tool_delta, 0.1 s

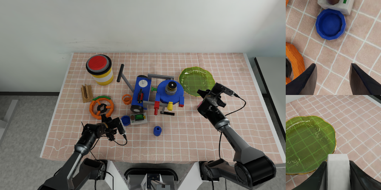R 357 739 393, 46 64 62, 80 0 -59, 25. L -184 848 254, 16 92 36, 39 28 -88, 41. Camera 947, -2 88 47, 100 2 0

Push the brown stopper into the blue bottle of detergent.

R500500500500500500475 L537499510482506506499
